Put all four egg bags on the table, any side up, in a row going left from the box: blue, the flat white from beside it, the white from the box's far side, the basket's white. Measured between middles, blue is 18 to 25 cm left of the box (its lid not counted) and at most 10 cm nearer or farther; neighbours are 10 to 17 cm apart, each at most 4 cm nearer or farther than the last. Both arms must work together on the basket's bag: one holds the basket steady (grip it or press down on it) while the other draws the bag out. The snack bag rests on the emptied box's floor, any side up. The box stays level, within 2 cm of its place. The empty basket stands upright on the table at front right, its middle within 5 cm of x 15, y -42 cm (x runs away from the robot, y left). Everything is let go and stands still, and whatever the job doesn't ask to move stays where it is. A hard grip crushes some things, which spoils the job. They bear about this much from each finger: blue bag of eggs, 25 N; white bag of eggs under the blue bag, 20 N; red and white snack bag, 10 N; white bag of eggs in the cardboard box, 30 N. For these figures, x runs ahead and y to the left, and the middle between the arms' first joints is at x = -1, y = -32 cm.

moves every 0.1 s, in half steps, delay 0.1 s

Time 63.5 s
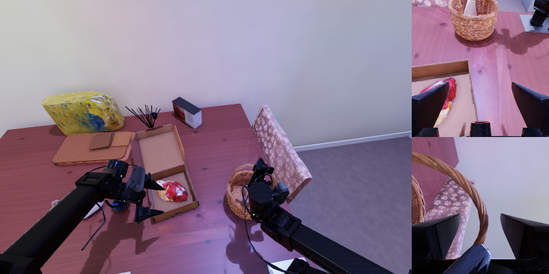C546 R546641354516512598507401511060 L461660327578561510483505598087

L499492490501492486500
L499492490499492486500
L499492490499492486500
L498492494501494490500
L498496498502498494500
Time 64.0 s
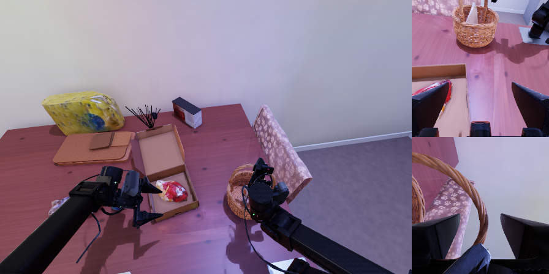C546 R546641354516512598507401511060 L461659324583554514478509597087

hold
hold
hold
hold
hold
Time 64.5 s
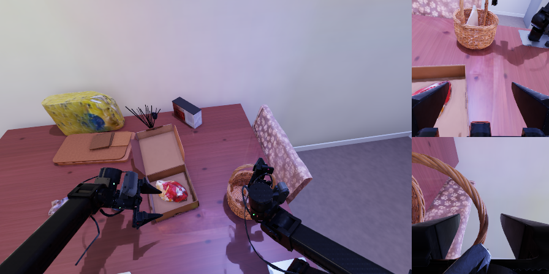C546 R546641354516512598507401511060 L461659324584553515478509597087

hold
hold
hold
R500500500500500500460
R500500500500500500460
